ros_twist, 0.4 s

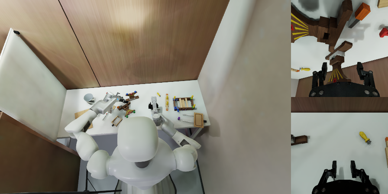R 544 -114 64, 87 2 -50, 2 -100 0, 30. L 594 141 84, 40 -36 -84, 68 73 0, 63. Camera -136 -29 1298, 52 -2 -85, -7 -100 -3

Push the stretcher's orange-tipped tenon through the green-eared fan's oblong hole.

right_twist: {linear: {x: -0.041, y: -0.114, z: 0.002}, angular: {x: 0.00, y: 0.00, z: -0.15}}
right_gripper: {position: 0.031}
left_twist: {linear: {x: -0.019, y: -0.003, z: 0.001}, angular: {x: 0.00, y: 0.00, z: 0.38}}
left_gripper: {position: 0.064}
